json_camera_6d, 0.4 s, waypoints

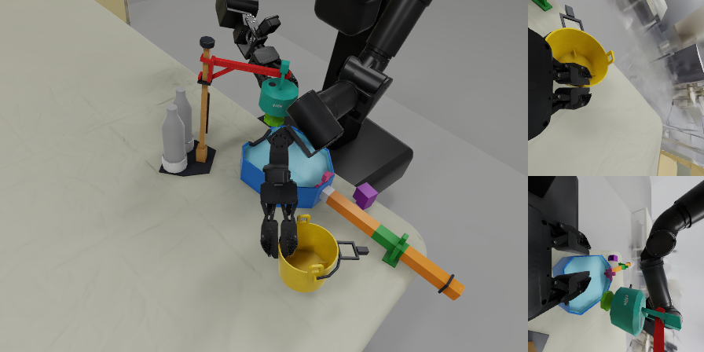R 70 -237 1163, 53 84 -9, -75 41 -52, 40. L 35 170 865, 1 100 6, -100 0 7, 6. Camera 865, 13 -68 -72
{"right": {"position": [0.070, -0.237, 1.163], "rotation": [0.405, -0.347, -0.846, -0.746, 0.411, -0.525], "gripper": 0.040}, "left": {"position": [0.035, 0.170, 0.865], "rotation": [-0.074, 0.057, -0.996, -0.997, 0.004, 0.074], "gripper": 0.006}}

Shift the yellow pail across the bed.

{"right": {"position": [0.070, -0.237, 1.163], "rotation": [0.403, -0.346, -0.847, -0.746, 0.412, -0.523], "gripper": 0.040}, "left": {"position": [0.011, 0.181, 0.882], "rotation": [0.024, 0.071, -0.997, -1.000, 0.009, -0.024], "gripper": 0.000}}
